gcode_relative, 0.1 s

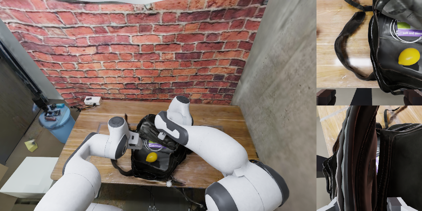R 453 -38 308, -7 27 -96, 91 -39 -17, 43. L 340 189 286, 1 1 -100, -2 -100 -1, 78. Camera -47 -3 1146, 64 1 -77, 3 -100 1

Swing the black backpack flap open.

T1 G91 G1 X5.4 Y-3.2 Z-0.9 A1.4 B1.5 C-0.1 S45.0
T2 G91 G1 X1.2 Y-10.7 Z-7.9
